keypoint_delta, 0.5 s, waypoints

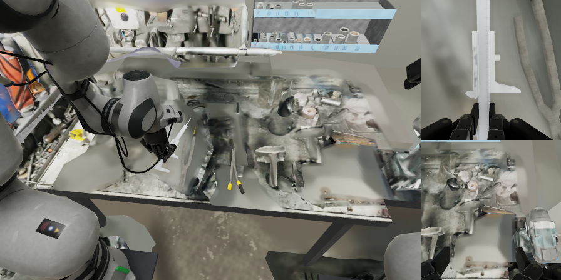R 435 312 404, 6 88 48, 99 1 -13, 89. L -204 689 527, 0 100 0, 92 0 -38, 17. Camera 704, -3 75 66, 100 4 0

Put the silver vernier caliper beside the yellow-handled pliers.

L500480500484501507516501494
